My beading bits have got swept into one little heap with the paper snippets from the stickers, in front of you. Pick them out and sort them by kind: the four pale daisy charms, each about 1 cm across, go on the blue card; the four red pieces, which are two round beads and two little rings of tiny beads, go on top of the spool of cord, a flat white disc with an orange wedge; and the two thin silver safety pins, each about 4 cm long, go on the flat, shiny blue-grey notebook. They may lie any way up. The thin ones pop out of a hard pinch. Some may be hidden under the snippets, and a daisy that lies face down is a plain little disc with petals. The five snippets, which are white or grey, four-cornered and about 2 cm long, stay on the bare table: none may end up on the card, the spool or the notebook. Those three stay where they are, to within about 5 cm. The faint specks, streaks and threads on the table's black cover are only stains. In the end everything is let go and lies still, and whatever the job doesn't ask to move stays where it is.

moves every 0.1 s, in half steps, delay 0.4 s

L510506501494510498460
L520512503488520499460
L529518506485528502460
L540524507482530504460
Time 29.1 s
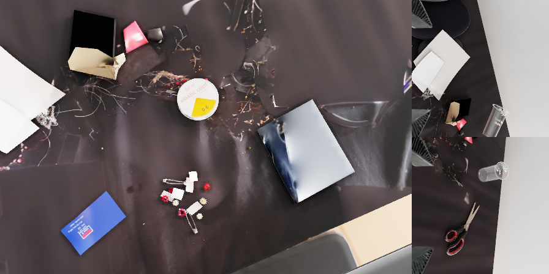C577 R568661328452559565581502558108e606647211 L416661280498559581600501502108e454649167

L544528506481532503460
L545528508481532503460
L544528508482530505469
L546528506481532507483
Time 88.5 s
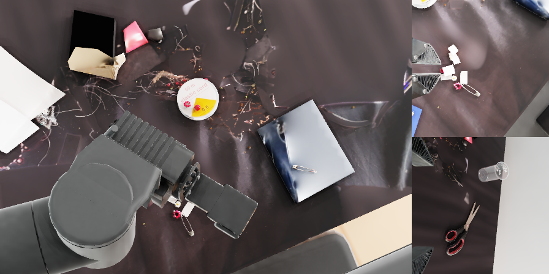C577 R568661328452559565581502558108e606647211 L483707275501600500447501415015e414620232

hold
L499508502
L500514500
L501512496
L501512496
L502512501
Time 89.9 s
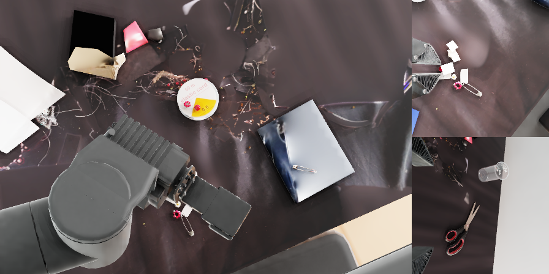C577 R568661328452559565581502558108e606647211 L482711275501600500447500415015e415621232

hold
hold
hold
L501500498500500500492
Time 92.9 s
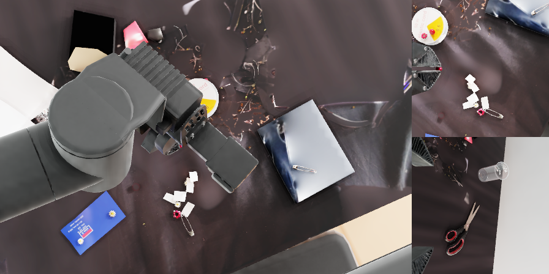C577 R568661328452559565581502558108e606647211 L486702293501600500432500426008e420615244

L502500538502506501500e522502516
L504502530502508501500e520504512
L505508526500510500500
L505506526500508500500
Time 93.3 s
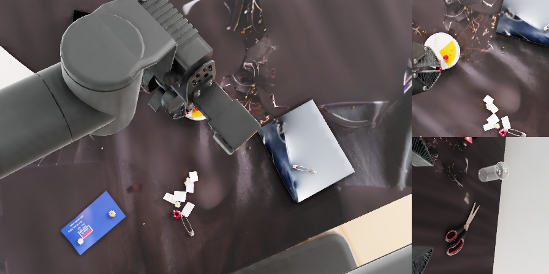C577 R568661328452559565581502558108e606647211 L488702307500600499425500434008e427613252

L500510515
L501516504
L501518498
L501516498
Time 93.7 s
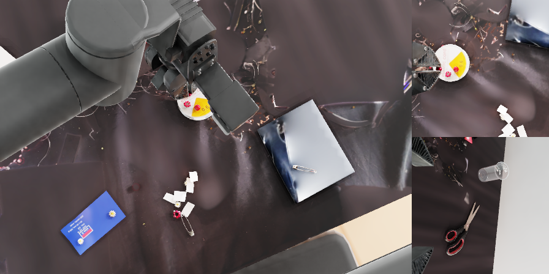C577 R568661328452559565581502558108e606647211 L489703313501600500421501439008e431613255

L501512498
L501512498
L501514498
L501514498
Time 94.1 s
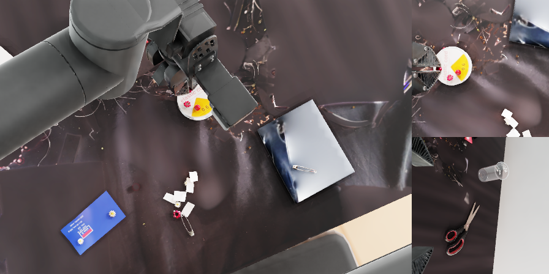C577 R568661328452559565581502558108e606647211 L489706314501600500421501439008e433613255

L501510498
L501504498
hold
hold
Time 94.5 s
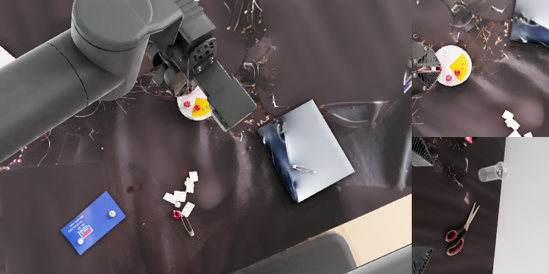C577 R568661328452559565581502558108e606647211 L489707314501600500421501439008e433614256

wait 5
L500502500500500500506
L500502500500500500506
hold
hold
hold
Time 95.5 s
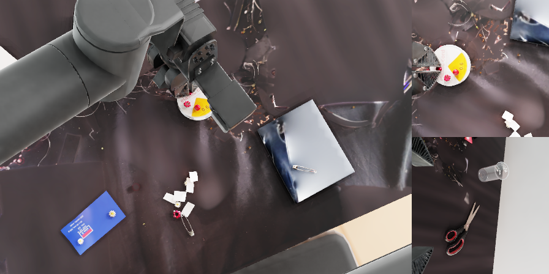C577 R568661328452559565581502558108e606647211 L489708314500600500421500439009e434614256

hold
hold
L500482500
L500466500
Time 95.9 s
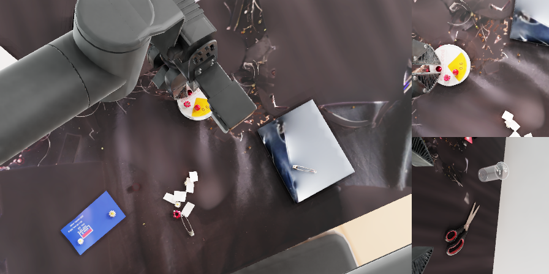C577 R568661328452559565581502558108e606647211 L489708314500600500421500439013e433614255

L500468484500502500500
L502480463500504500500
L502490440500506500500
L503494428500508500500
L505496422500508500500
L502498453
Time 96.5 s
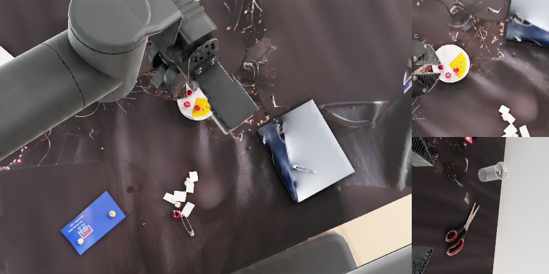C577 R568661328452559565581502558108e606647211 L489704311500600500420500440013e431613254

L502500453499504498500e481514472
L500500440500504500500e475516464
L505504422498506499500
L505502452
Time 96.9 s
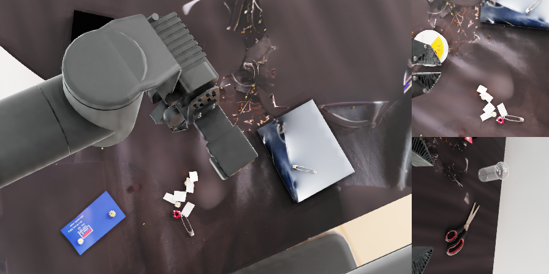C577 R568661328452559565581502558108e606647211 L490702297500600500417500444013e423614248

L501502452498504499500
L500504440500504500500
L503508422498506499500
L503504449
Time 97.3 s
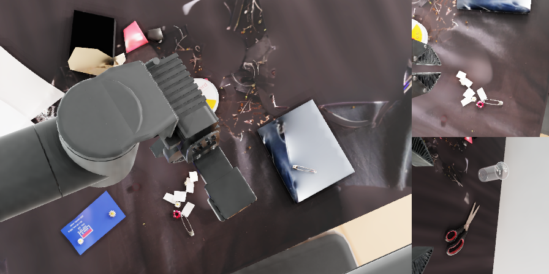C577 R568661328452559565581502558108e606647211 L490703286500600500415500447013e419616242

L501506457500504500500
L500508454500504500500
L503510445498504499500
L501506457500504500500
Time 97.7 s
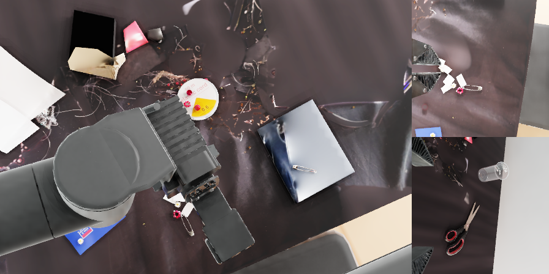C577 R568661328452559565581502558108e606647211 L491704275500600500413500450013e416618237

L502504463
L501504475
L499504481498502499500
L498504483
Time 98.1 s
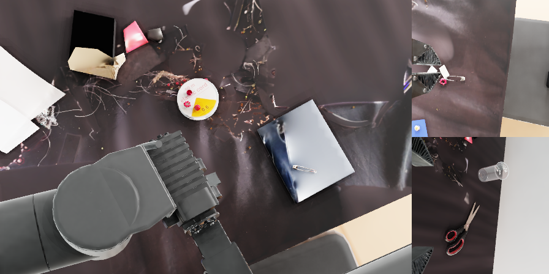C577 R568661328452559565581502558108e606647211 L491705266500600501412501453013e415619234

L500502485e498510485
L502502486e500510485
L502502486500502500500
L499502487
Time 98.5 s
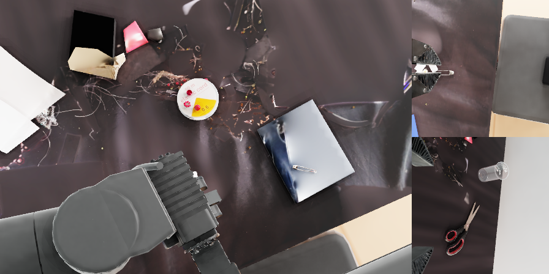C577 R568661328452559565581502558108e606647211 L491706263500600500411500454013e414620232

L499504487
L500502492
L499500496
hold
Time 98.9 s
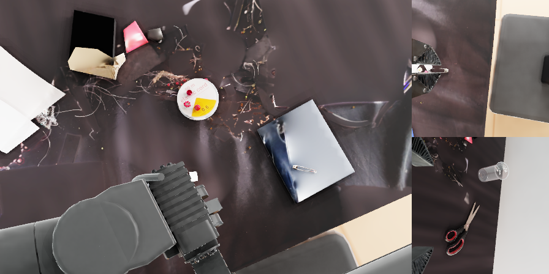C577 R568661328452559565581502558108e606647211 L491707260500600500411500455013e414621230

hold
hold
hold
L501508498
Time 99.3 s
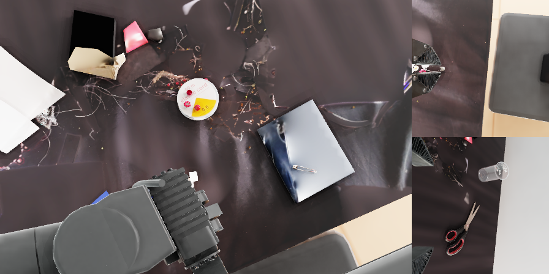C577 R568661328452559565581502558108e606647211 L491707259500600500411500455013e414621230

L501516498
L501516498
L501514498
L502512501
L500514500
L500512500
L500512500
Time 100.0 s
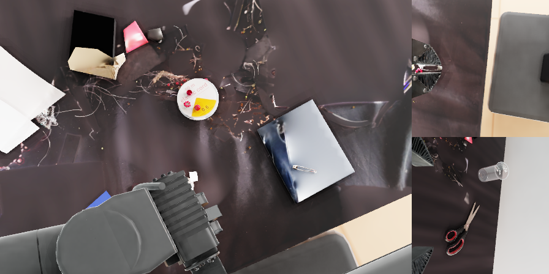C577 R568661328452559565581502558108e606647211 L491710259500600500411500455013e414622229

L502510501
L502506501
hold
hold
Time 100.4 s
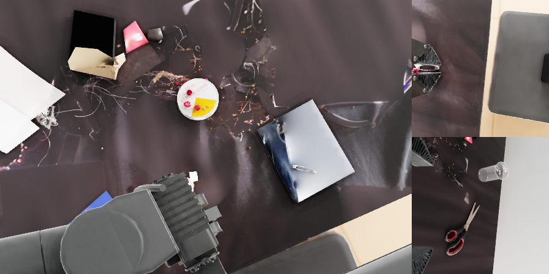C577 R568661328452559565581502558108e606647211 L491712259500600500411500455013e414623229

hold
L500502500500502500493
L500502500500502500493
hold
L496502499
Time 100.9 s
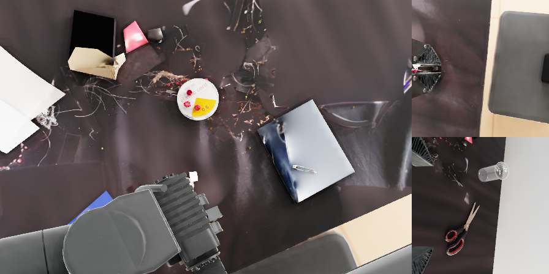C577 R568661328452559565581502558108e606647211 L491713259500600500411500455013e415623229

L496502499
hold
L496492499
L498484499
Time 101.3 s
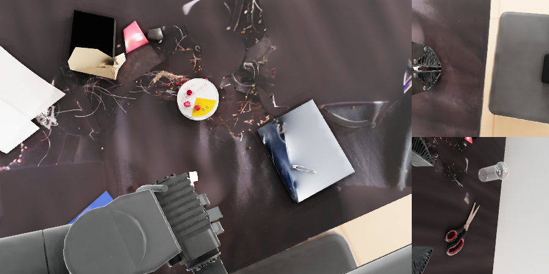C577 R568661328452559565581502558108e606647211 L492713259501600501410501456007e415623229

L502462501
L505444505
L506460508
L506484508
L503494503
L503494503
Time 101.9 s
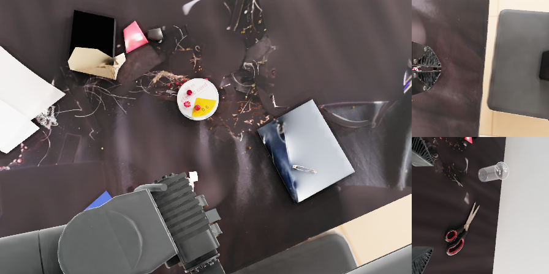C577 R568661328452559565581502558108e606647211 L490709258499600499411499455007e414622229

L503494503
L503494503
L503496505
L501498502
hold
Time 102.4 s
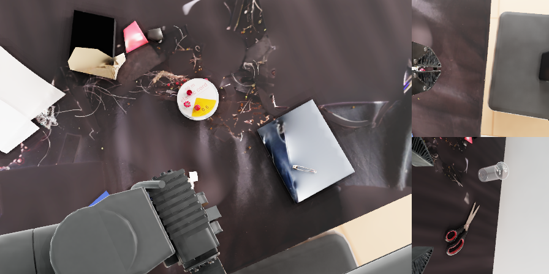C577 R568661328452559565581502558108e606647211 L491705258500600500410500455007e413621230

hold
hold
L518494517500512500500
L535488532500524500500
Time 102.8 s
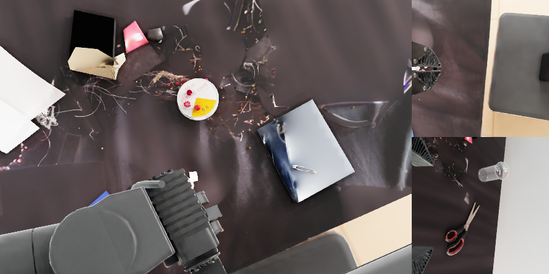C577 R568661328452559565581502558108e606647211 L491705258500600500410500455007e414620231

L545486549502530501500
L548490552502530501500
L541494546500524500500
L541496546500524500500
L547498550502528501500
L541496546502524501500
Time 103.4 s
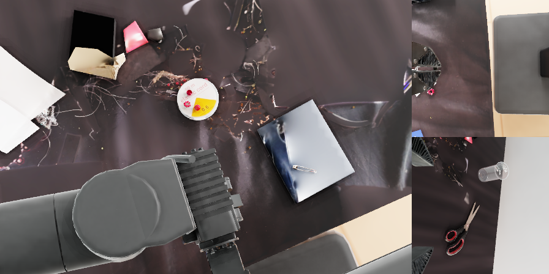C577 R568661328452559565581502558108e606647211 L499703264501600500404500472007e419619239

L539500546499524502500
L547504550499528502500
L542502545502524501500e558498532
L540506544502524501500e559500528
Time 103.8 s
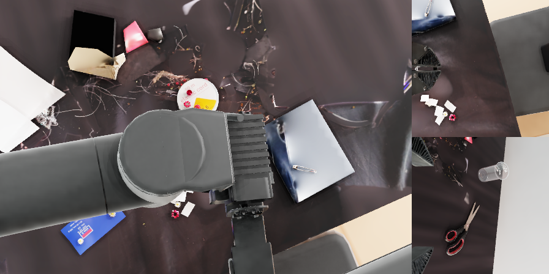C577 R568661328452559565581502558108e606647211 L509702274501600500400501493007e430617251

L545510541500524500500
L541508540500522500500
L520506526499512502500
L513508520501512502500
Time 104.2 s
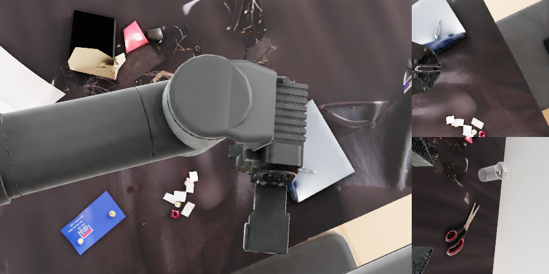C577 R568661328452559565581502558108e606647211 L517703282501600500400501510007e440615258

L518510519499518502500e540506507
L516508519499516502500e540550482
L512512509500506500500
L513520491495498495500
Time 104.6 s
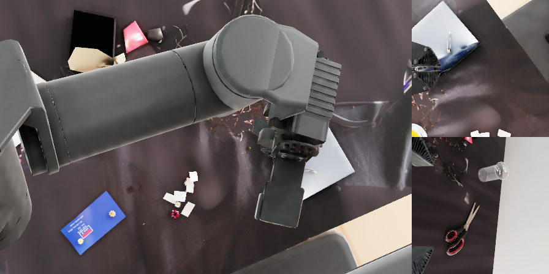C577 R568661328452559565581502558108e606647211 L524704289501600500403501523007e451614263

L506518493
L501514498
L501510498
L502510499
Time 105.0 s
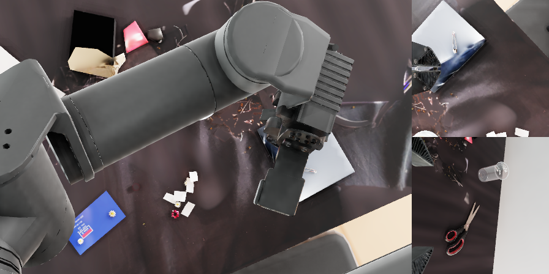C577 R568661328452559565581502558108e606647211 L526706292501600500405500531007e457621261

L502512499
L501514498
L501508498
L502504499
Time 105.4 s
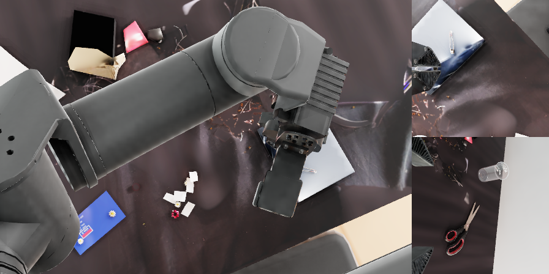C577 R568661328452559565581502558108e606647211 L526708292501600501405501531007e458623260

hold
hold
hold
hold
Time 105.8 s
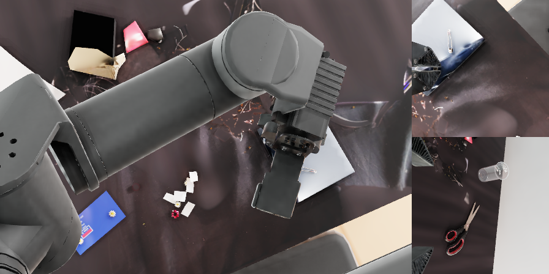C577 R568661328452559565581502558108e606647211 L526710292501600501405501531007e458623259

L500500500500500500510
L500500500500500500510
L500500500500500500508
hold
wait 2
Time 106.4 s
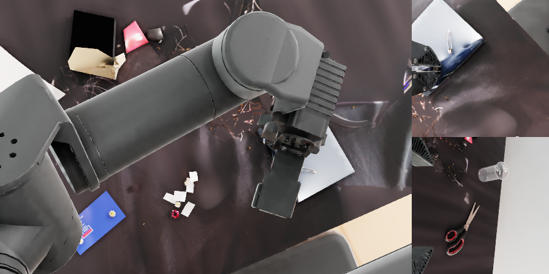C577 R568661328452559565581502558108e606647211 L526710292502600500405501531014e458623259

hold
L500484500
L500466500
L486468492500504500500
L467478483500510500500
L450486472500512500500
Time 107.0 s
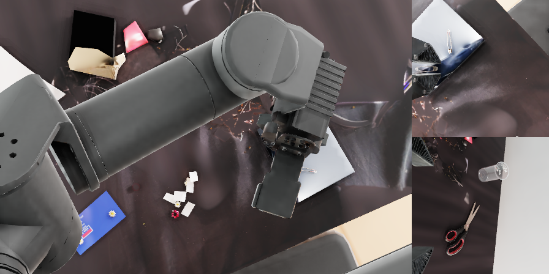C577 R568661328452559565581502558108e606647211 L526709291501600500405501531017e457623259

L443488466502512501500
L444490464502512501500
L444492464500512500500
L440496463500512500500
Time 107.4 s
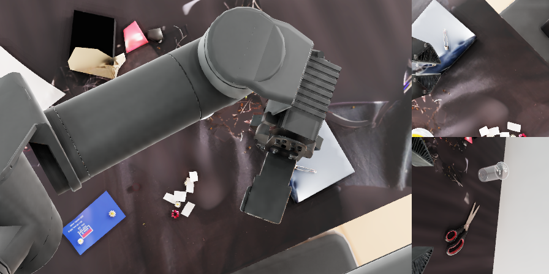C577 R568661328452559565581502558108e606647211 L521704288501600500407501536017e451622258

L443498466500510500500
L444500462500512500500
L443504459500512500500
L444506462500510500500
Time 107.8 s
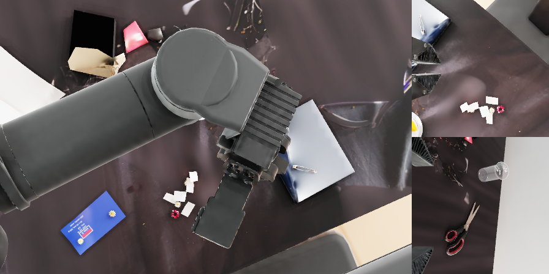C577 R568661328452559565581502558108e606647211 L509703280501600500410501544017e439622253

L450508464500510500500
L457508468500510500500
L464508474498508499500
L471506478498506499500
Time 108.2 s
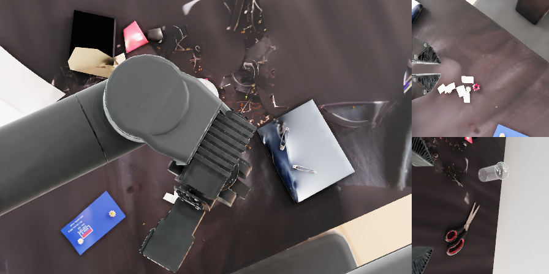C577 R568661328452559565581502558108e606647211 L497703273501600500414501551017e429621247

L476504483
L485502488500504500500
L488502491
L490504491500504500500e494508486
